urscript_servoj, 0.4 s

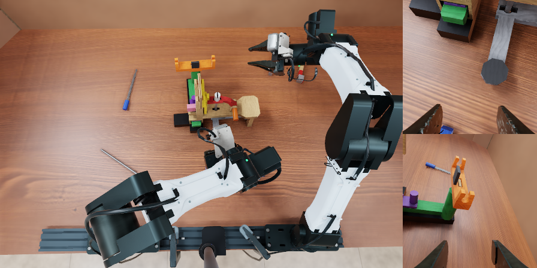R joints -3 128 104 -43 -71 -87, 492 -120 183, 19 93 -30, 94 -8 34, 38. L joints -65 108 70 -49 -37 -79, 240 -15 78, 55 23 -80, 29 -95 -7, 45. Camera 62 30 787, 31 0 -95, -1 -100 0
servoj([-0.0586, 2.2376, 1.8201, -0.7511, -1.2419, -1.5196]) # right
rq_move(153) # right
servoj([-1.1343, 1.8902, 1.2179, -0.8509, -0.6409, -1.3775]) # left
rq_move(133) # left

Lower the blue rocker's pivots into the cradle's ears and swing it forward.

servoj([-0.1240, 2.2024, 1.4553, 0.1651, -1.3965, -0.9047]) # right
rq_move(151) # right
servoj([-1.0616, 1.8197, 1.1714, -0.8609, -0.3930, -1.2016]) # left
rq_move(132) # left
